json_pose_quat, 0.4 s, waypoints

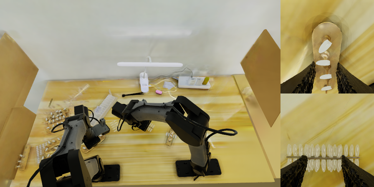R 241 12 25, 32 -25 -92, -59 -80 1, 59. L 144 265 18, -1 0 -100, -80 -60 1, 35. Camera -104 35 828, 54 -2 -84, -5 -100 -1
{"right": {"position": [0.241, 0.012, 0.025], "rotation": [0.071, 0.930, -0.304, 0.193], "gripper": 0.059}, "left": {"position": [0.144, 0.265, 0.018], "rotation": [0.002, 0.895, -0.447, -0.004], "gripper": 0.035}}

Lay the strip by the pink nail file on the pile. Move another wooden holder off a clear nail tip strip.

{"right": {"position": [0.234, -0.001, 0.055], "rotation": [0.066, 0.937, -0.294, 0.174], "gripper": 0.076}, "left": {"position": [0.150, 0.258, 0.051], "rotation": [0.003, 0.894, -0.448, -0.007], "gripper": 0.084}}
